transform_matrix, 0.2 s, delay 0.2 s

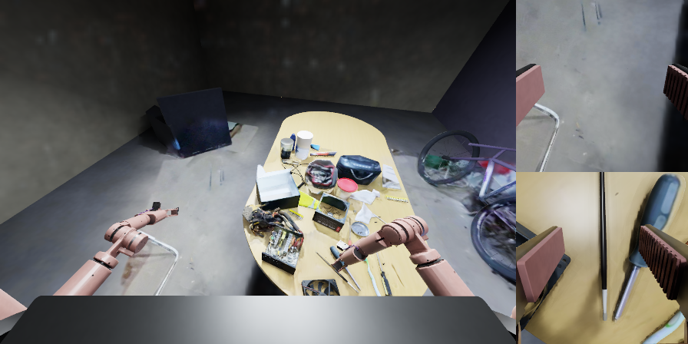R 340 -325 81, 15 11 -98, 63 -78 1, 56. L 569 443 122, 73 0 -68, 2 -100 2, 81. Base. Camera 58 -1 847, 73 0 -68, 0 -100 0
right matrix: 0.762 0.630 0.148 0.340 0.621 -0.776 0.109 -0.325 0.183 0.009 -0.983 0.081; gripper: 0.056
left matrix: 0.678 0.016 0.735 0.569 0.024 -1.000 0.000 0.443 0.735 0.017 -0.678 0.122; gripper: 0.081
base: 0.000 0.000 0.000

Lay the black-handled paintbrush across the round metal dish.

right matrix: 0.774 0.633 0.026 0.337 0.633 -0.774 0.011 -0.331 0.027 0.008 -1.000 0.054; gripper: 0.027
left matrix: 0.677 0.016 0.735 0.569 0.024 -1.000 -0.001 0.443 0.735 0.018 -0.678 0.122
base: 0.000 0.000 0.001
